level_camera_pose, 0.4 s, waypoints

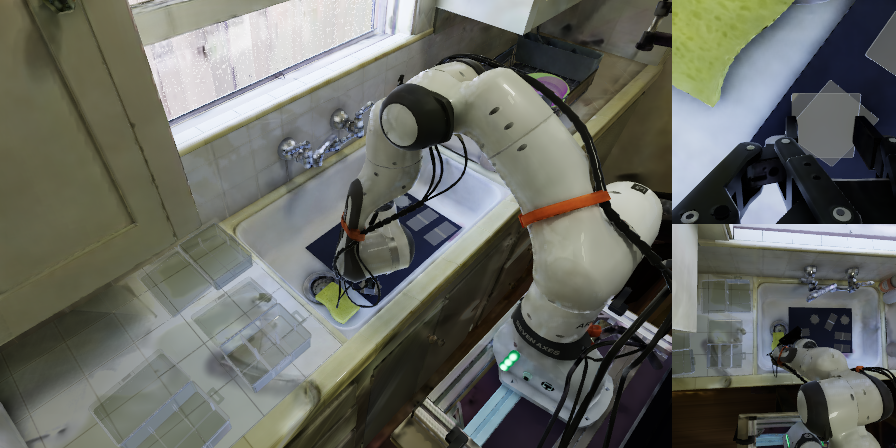R 102 1034 734, 1 100 2, 17 -3 98, 46. Camera 868, 0 73 69, 100 0 0
R526759434501600502517497598046

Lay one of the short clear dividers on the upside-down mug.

R529741444500600502497498600006
